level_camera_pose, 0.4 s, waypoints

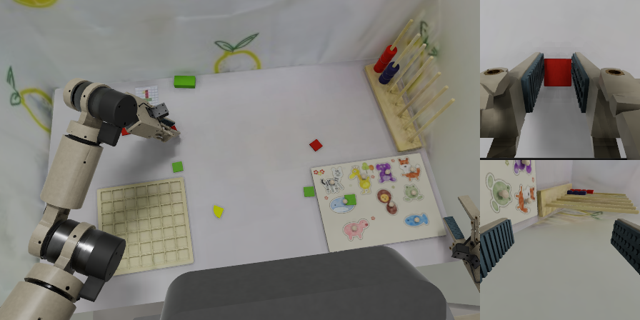R 465 775 152, -12 35 93, -7 -94 35, 76. L -176 859 374, 35 92 19, 47 1 -88, 24. Camera 904, 0 95 32, 100 0 0
R616694288488535593493406535076 L456715344535592519547501412024

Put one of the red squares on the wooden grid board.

L444713312538592511526501403019
